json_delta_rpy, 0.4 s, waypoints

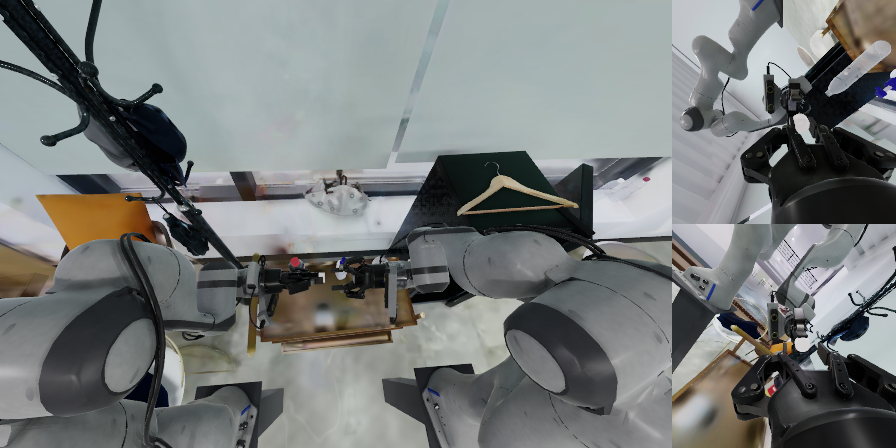R 332 9 1012, -1 100 0, 71 1 71, 56. L 338 54 1010, 0 -100 1, 71 0 -71, 30. Camera 98 48 1737, 51 -7 -86, -7 -100 4

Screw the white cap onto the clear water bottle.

{"right": {"position": {"x": 5.7, "y": 23.8, "z": -1.4}, "rotation": {"roll": 0.0, "pitch": 0.1, "yaw": -0.6}}, "left": {"grip": 0.00}}
